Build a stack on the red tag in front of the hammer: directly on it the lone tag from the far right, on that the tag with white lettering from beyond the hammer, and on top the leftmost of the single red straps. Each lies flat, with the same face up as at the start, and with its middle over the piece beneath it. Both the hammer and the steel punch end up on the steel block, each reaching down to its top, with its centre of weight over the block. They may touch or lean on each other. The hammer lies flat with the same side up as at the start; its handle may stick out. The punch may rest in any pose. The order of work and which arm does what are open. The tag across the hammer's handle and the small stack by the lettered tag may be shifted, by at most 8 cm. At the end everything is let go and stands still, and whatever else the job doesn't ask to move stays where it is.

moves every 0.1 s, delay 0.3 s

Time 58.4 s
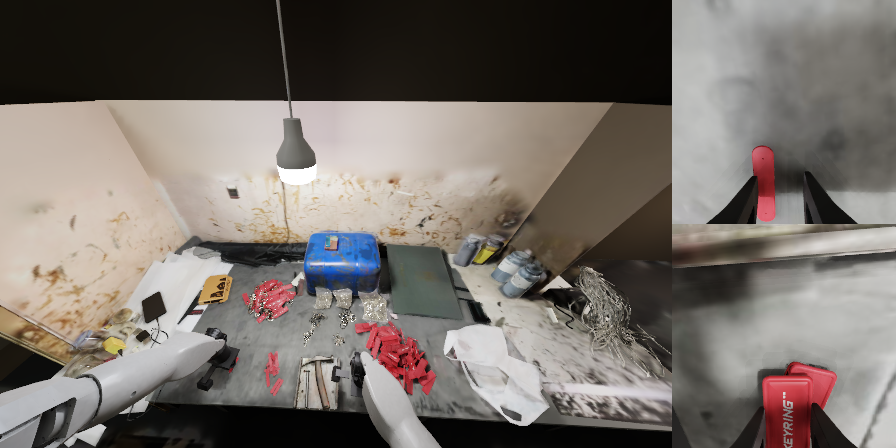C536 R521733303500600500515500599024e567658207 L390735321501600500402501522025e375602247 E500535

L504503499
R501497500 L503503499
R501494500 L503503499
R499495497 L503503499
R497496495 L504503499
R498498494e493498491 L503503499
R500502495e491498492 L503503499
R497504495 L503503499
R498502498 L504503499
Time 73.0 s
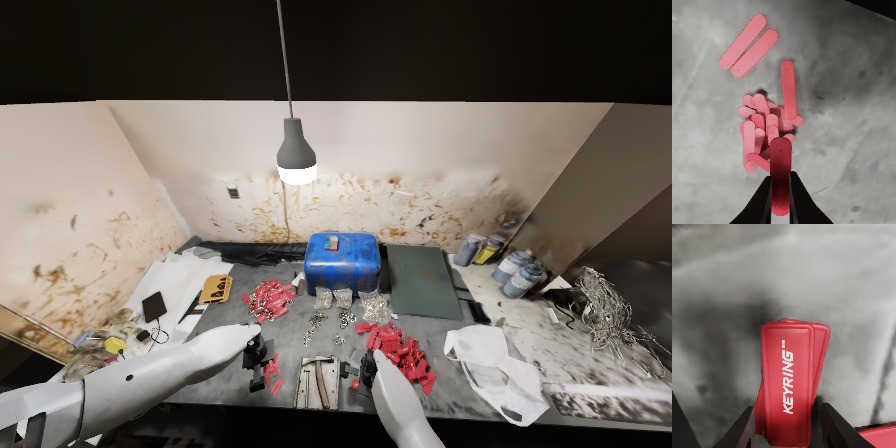C536 R527733302493600496525506597036e564657204 L433712315499600500405499470010e373600246 E500535

R503471500501497500500 L539500494500490499500
R505466499501494499500 L539500494500490499500
R505461500501493499500 L538499494500490499500
R505475501501496499500 L527499496500494499500
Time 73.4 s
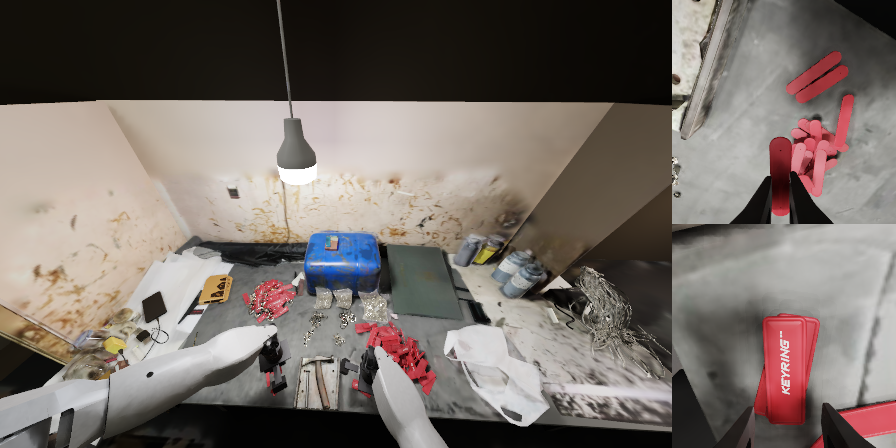C536 R527726303492600495526507596036e565657204 L447712314499600500410499455010e378606249 E500535

R515479502501494499500 L527499496500494499500e513515501
R525478500501491498500 L531499496500491500500e517518501
R533474499501490498500 L538501493500489500500
R537481500502490498500 L542502491499491499500
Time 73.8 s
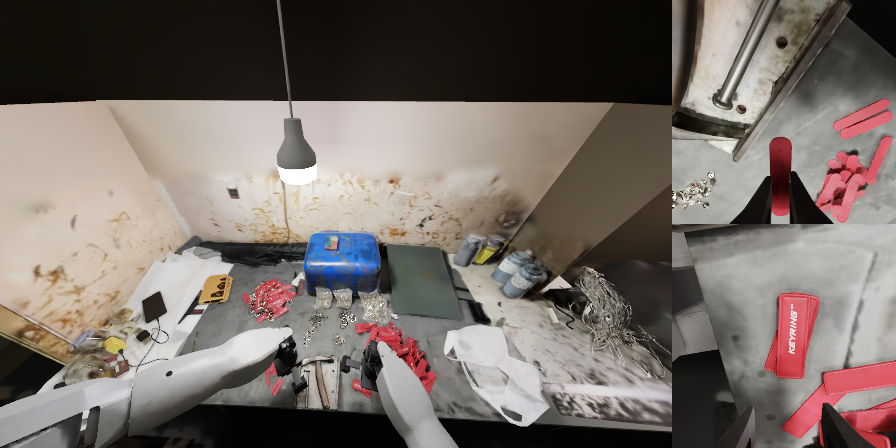C536 R528714302492600495517506598036e572657204 L461712313500600501417501444010e384612251 E500535

R540489499501491498500e546493502 L542500491499491499500
R541494497500491498500e549491502 L538499494500490499500
R533496499501493498500 L527498497500494499500
R532495500501493498500 L527499496499494499500
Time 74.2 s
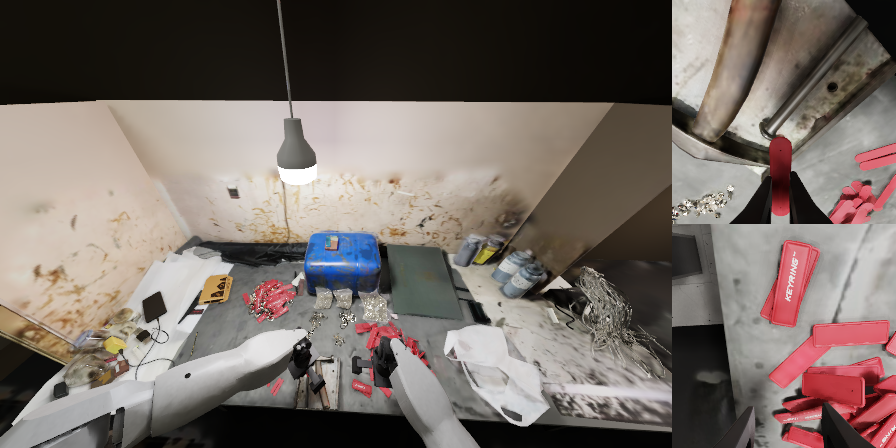C536 R540706302494600496504504600036e583656204 L473712310499600500427499432010e390619252 E500535

R530493499501492499500 L530499495500491500500
R536493497501490499500e546485501 L536499495500489500500
R530496497501494498500e543485504 L529499495500494499500
R535495498500493498500e545483503 L529499496500494499500
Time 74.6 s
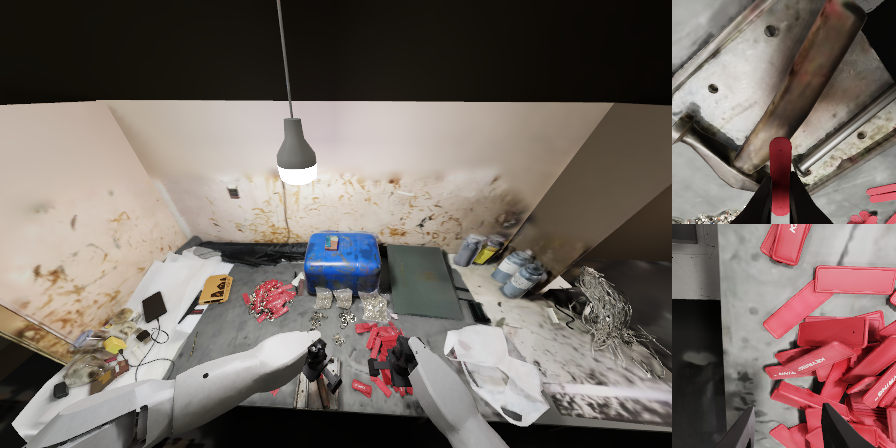C536 R551705303496600497494503600036e595654205 L482712310500600500434500425010e396623254 E500535

R537494498501491498500 L530498497500491500500
R540492499501490498500 L534499497500490500500
R527494498501494499500e534482501 L527499496500495499500
R529496496500494499500e538479502 L529498495500494499500
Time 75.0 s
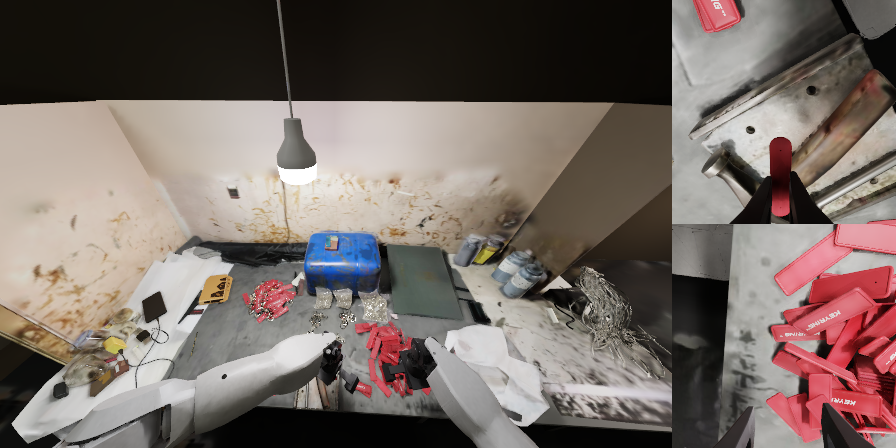C536 R562704302497600497484503599036e610649205 L494712308500600500443500418010e404628256 E500535

R535495496500491498500 L530499496501491500500
R541493498501490498500 L535499497501490500500
R529495498501494498500 L527499496500494499500e523515494
R526496494500494499500e531476500 L527500496500494499500e525516491
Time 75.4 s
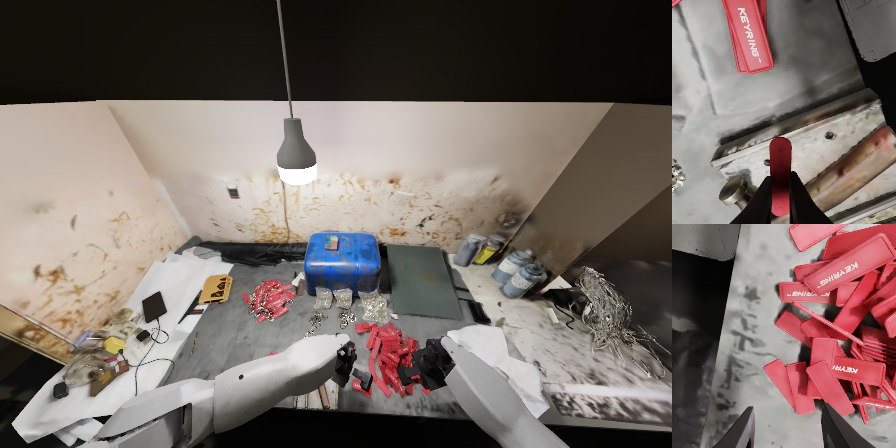C536 R573702301497600498474502596036e622643205 L504712307500600500453500412010e412633257 E500535

R525496495500493500500e533473501 L525505495500493500500
R531495495500492498500e534472501 L525507492499493501500
R533494499501494497500 L522505494500494500500
R522495499500496499500 L519502497501496499500e521513487
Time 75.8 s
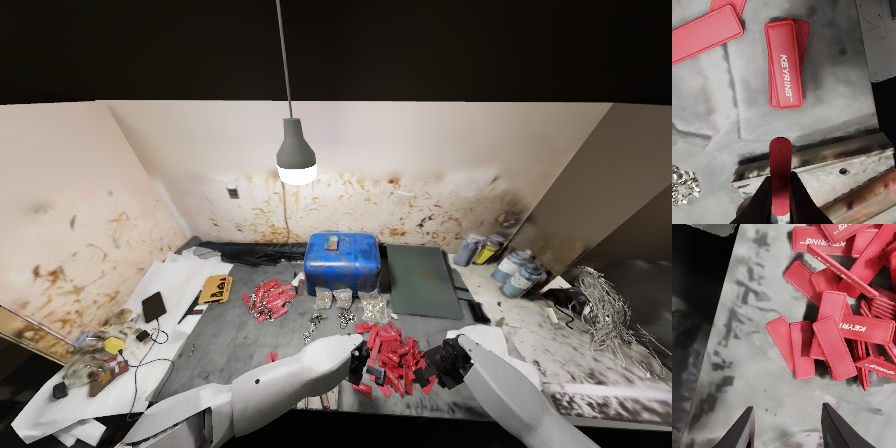C536 R584700302497600499465500594036e632636205 L515711307501600501464501407010e421638256 E500535

R514498496499497500500 L511505498500497500500e517513483
R512499496 L505510495
R510500496e512487500 L503511493
R510500496499498499500e512487501 L502508497
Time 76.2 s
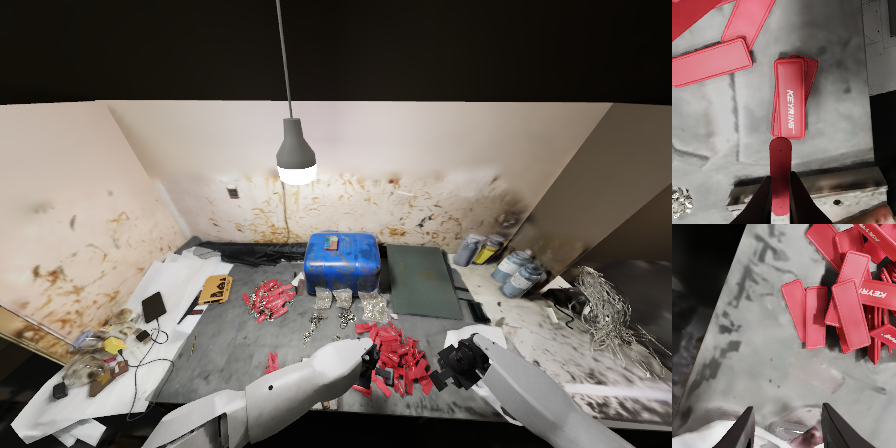C536 R594698302499600501458499591036e641629205 L521713306500600501472501404010e427642253 E500535

R513497499 L502506500501499500500e510508485
R510497499 L503506500e511510482
R508498498 L504508495
R505499498 L504506492
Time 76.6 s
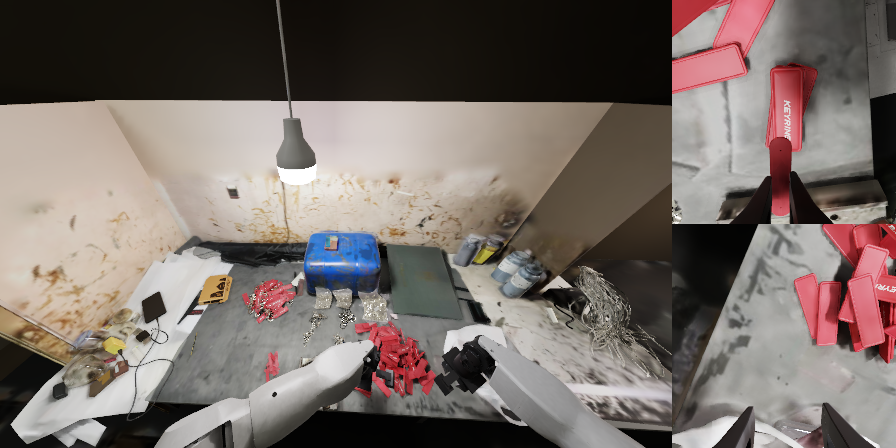C536 R597698300500600500456500590036e644625205 L521717305500600500473500404010e430645250 E500535

R504499498 L502501498
R502500498 L501499500
R501500498
R501500498
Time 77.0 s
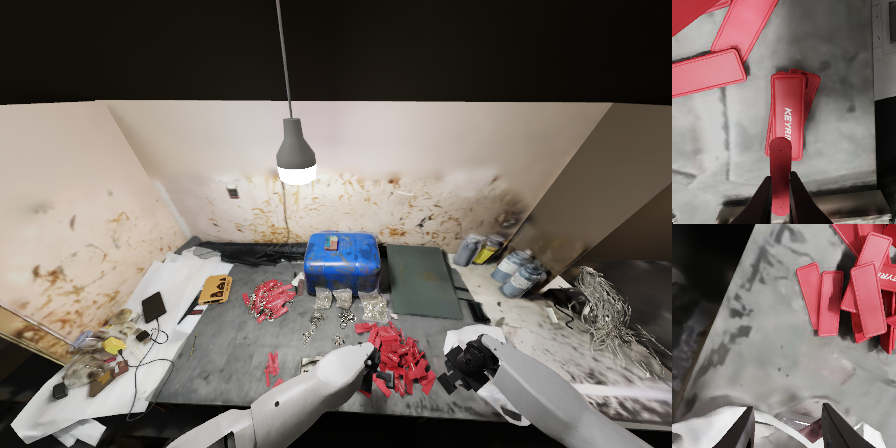C536 R599698301500600500455500590036e646624205 L522719305500600500475500403010e433647246 E500535

R501500498
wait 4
L501509499
L503518497
L503515495
L502513494e511507485
L500513498e512507485
L501514497
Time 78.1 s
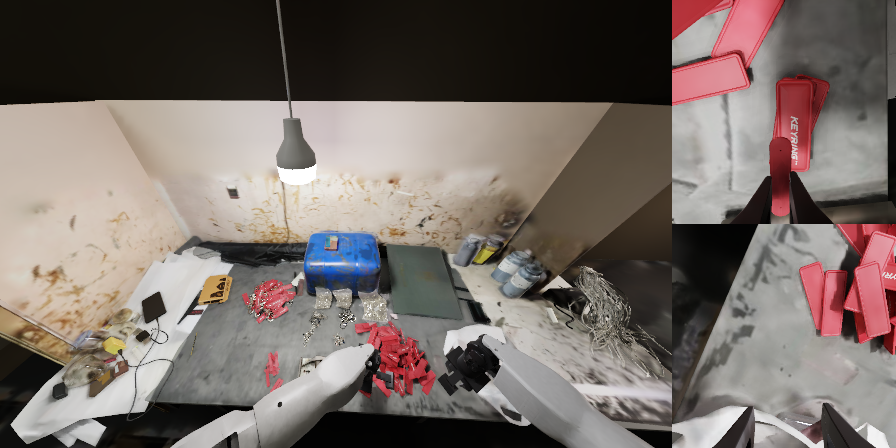C536 R600698301500600500455500589036e646624205 L523724305499600501474501403010e435648244 E500535

L501511495
L500508498
L500506500
L500507499e509504490
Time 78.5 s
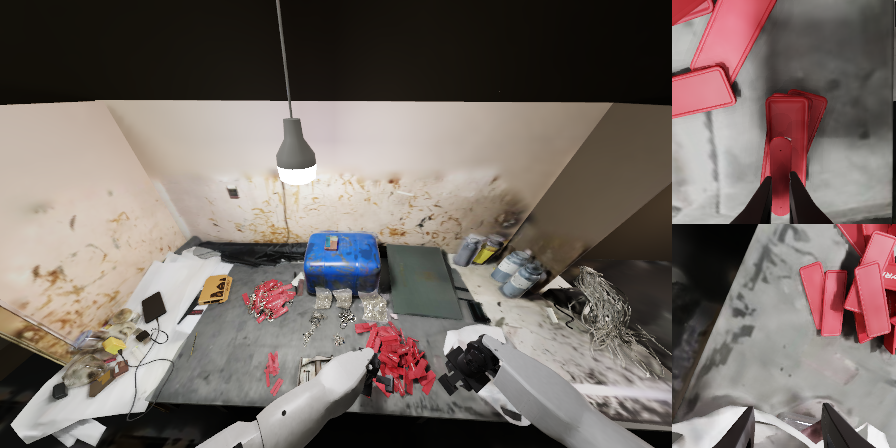C536 R600698301500600500455500589036e646624205 L523728304500600501474501403010e438650241 E500535

L501505498e509504488
L501506496
L501506495
L500504498
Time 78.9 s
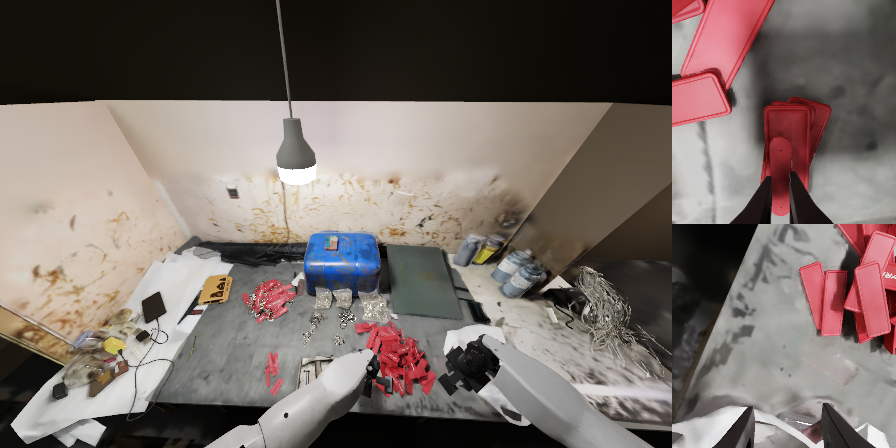C536 R600698301500600500455500589036e646624205 L523731305500600501474501404010e440651239 E500535

hold
hold
hold
hold
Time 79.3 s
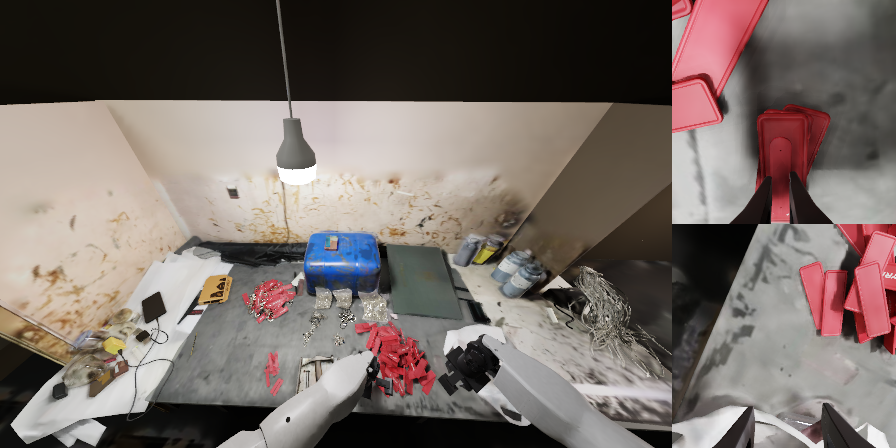C536 R600698301500600500455500589036e646624205 L523732304499600501474500403010e442652237 E500535

hold
hold
L500499499499501500515
L500499499499501500515
L499499500499500500510
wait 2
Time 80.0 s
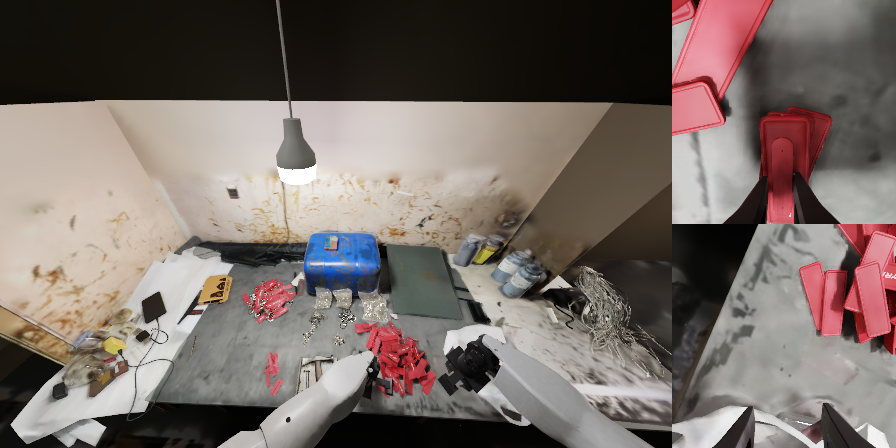C536 R600698301500600500455500589036e646624205 L523733304500600501473501404019e442652237 E500535

hold
hold
hold
L499495500
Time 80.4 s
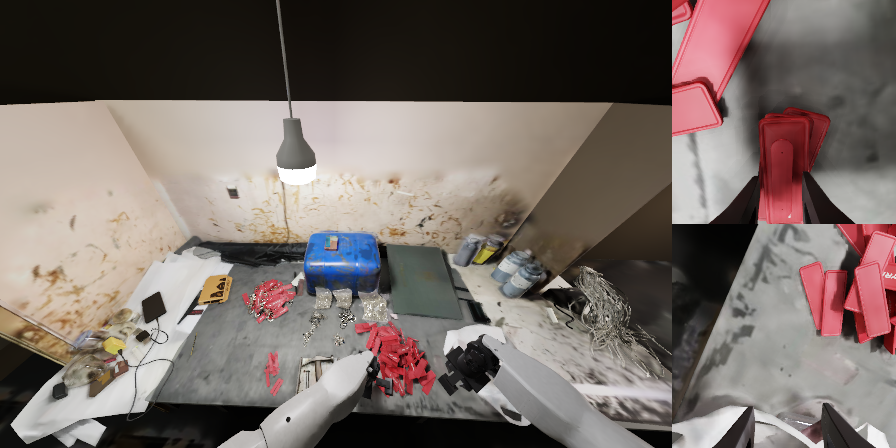C536 R600698301500600500455500589036e646624205 L523733304500600500473500404024e442652237 E500535

L500491500
L500481501
L501473502
L498459503500500495500e486498495
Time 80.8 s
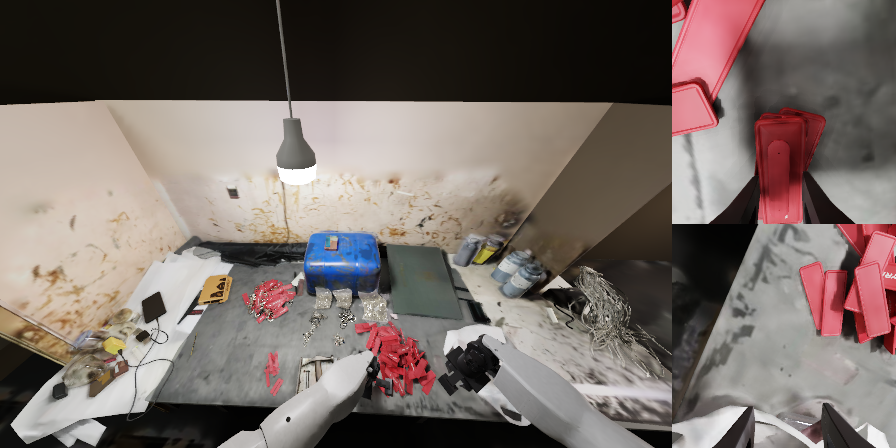C536 R600698301500600500455500589036e646624205 L523732303500600499473499404024e442652237 E500535

L495448505500500490500e480497490
L488450492499499486500
L480462472496500485500
L480483469496501491500
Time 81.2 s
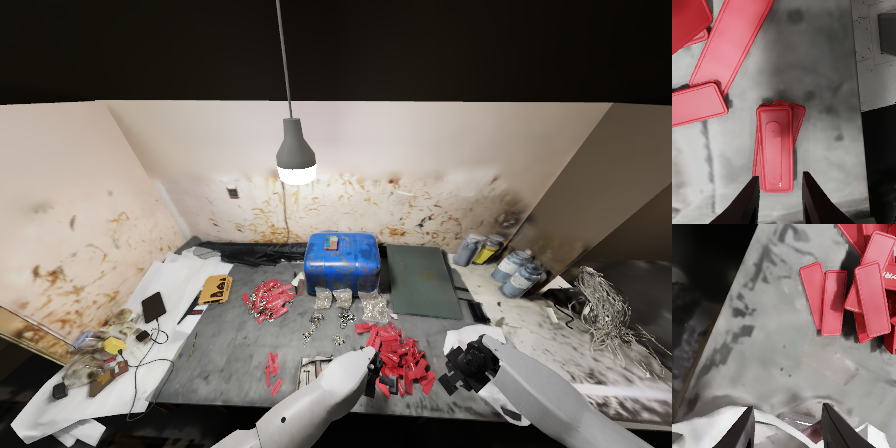C536 R600698301500600500455500589036e646624205 L525720303505600497473499404024e438651236 E500535

L485497479498501497500
L492499491500500499500
L498494495501500497500
L497494496
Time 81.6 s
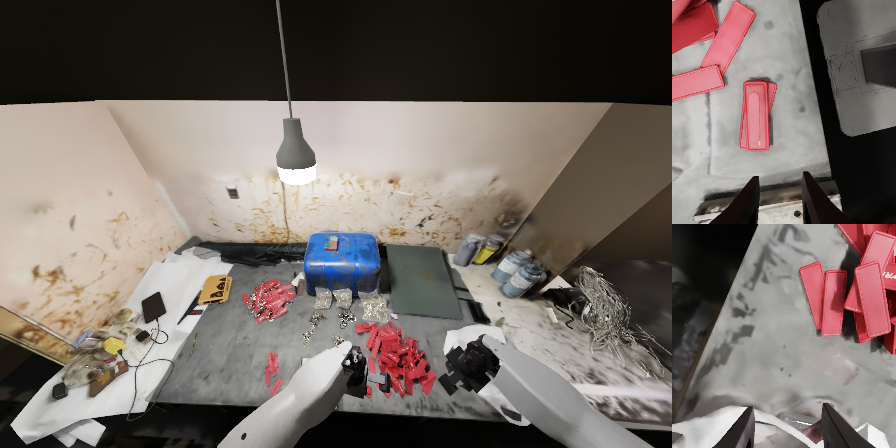C536 R600698301500600500455500589036e646624205 L518707296521598493474498404024e427650228 E500535

L496496495500500498500
L495498494
L496499496
L497498500
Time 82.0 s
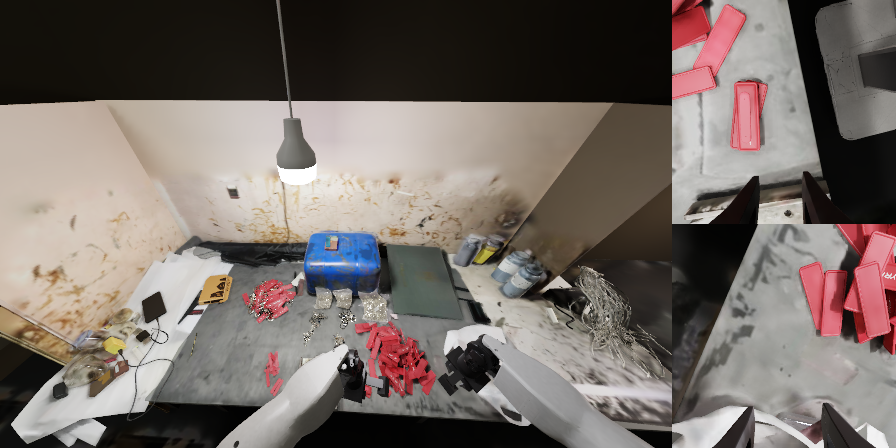C536 R600698301500600500455500589036e646624205 L518705294524597493473500404024e425650225 E500535

L499497501
L499498501
hold
hold
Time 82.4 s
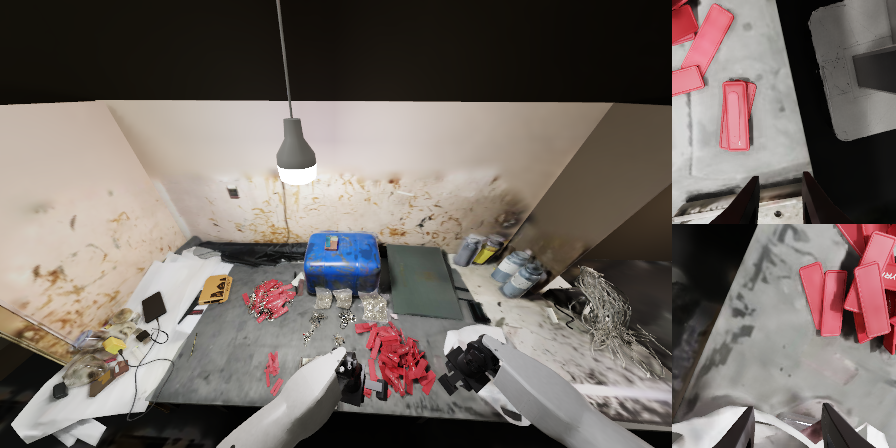C536 R600698301500600500455500589036e646624205 L517705292525597492473499404024e424650224 E500535

hold
hold
hold
hold
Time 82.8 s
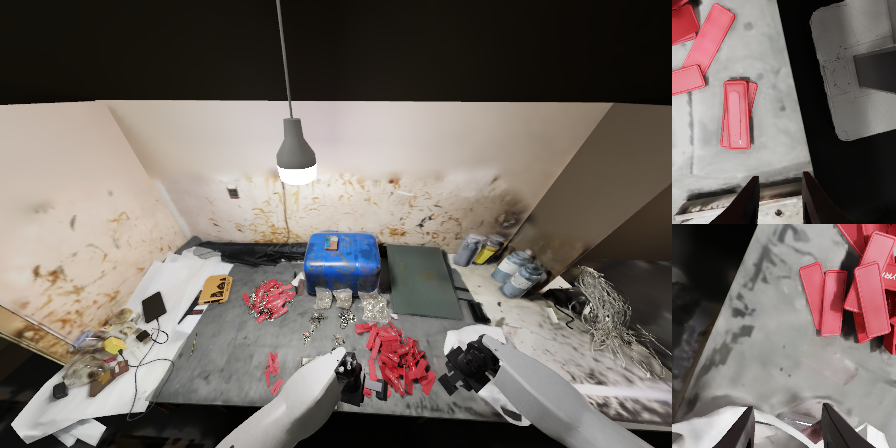C536 R600698301500600500455500589036e646624205 L517705292525597492473499404024e423650224 E500535

hold
hold
hold
hold
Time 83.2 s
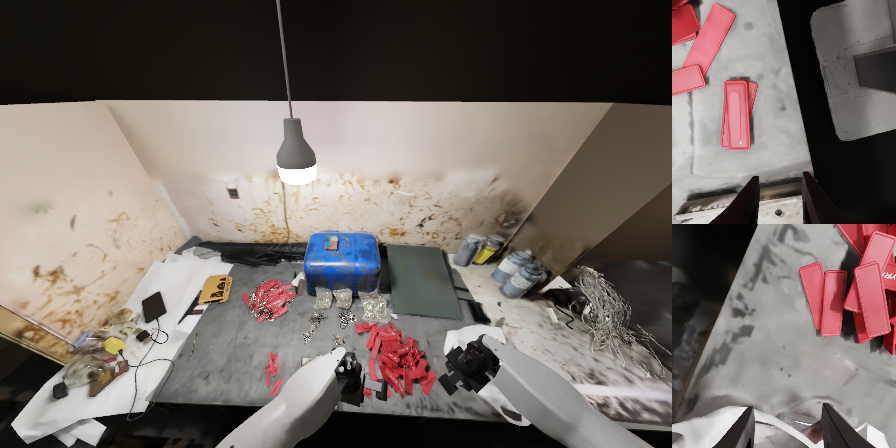C536 R600698301500600500455500589036e646624205 L517705292525597492473499404024e423650224 E500535

hold
hold
hold
hold
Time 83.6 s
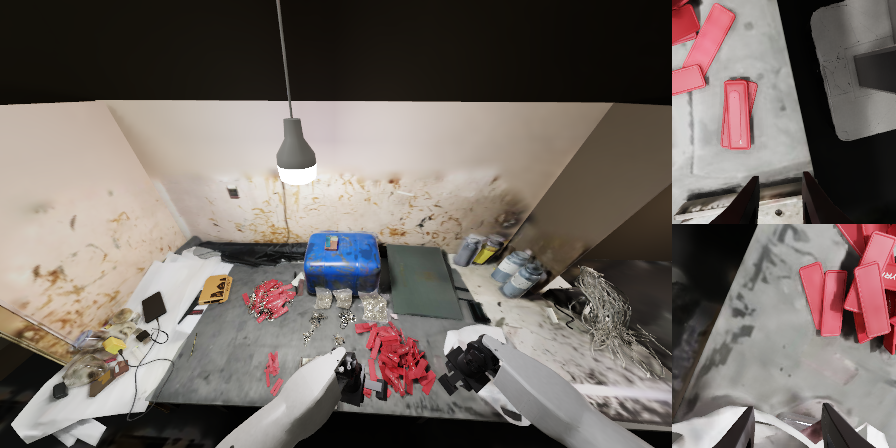C536 R600698301500600500455500589036e646624205 L517705292525597492473499404024e423650224 E500535

done
